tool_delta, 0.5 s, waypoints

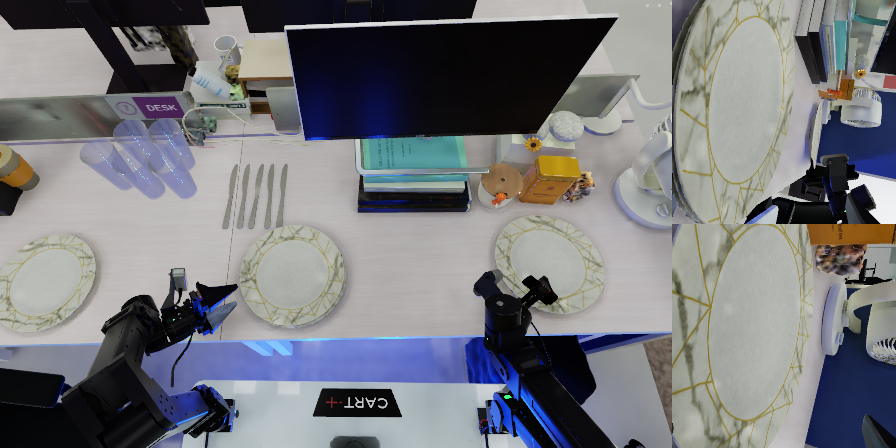R 394 852 237, 62 41 67, 30 -91 28, 87. L -264 834 226, 79 31 53, 26 -95 18, 87. Camera 927, -4 90 43, 100 4 0

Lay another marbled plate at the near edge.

R490513477502495497501 L500500500500500500501
